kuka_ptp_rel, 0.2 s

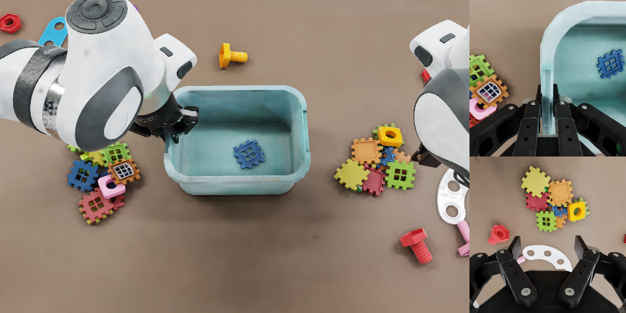R joints 6 -9 6 -127 2 119 -68, 483 -291 166, -1 0 -100, 99 -16 -1, 77. L joints -20 4 -12 -124 -7 131 -28, 489 130 101, 1 -12 -99, 7 -99 12, 14. Camera 150 0 856, 38 2 -93, 6 -100 1

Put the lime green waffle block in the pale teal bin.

R: PTP_REL {A1 -0.15, A2 -0.14, A3 -0.48, A4 -0.10, A5 0.03, A6 -0.29, A7 -1.92}
R: GRIP(76.3)
L: GRIP(0.1)
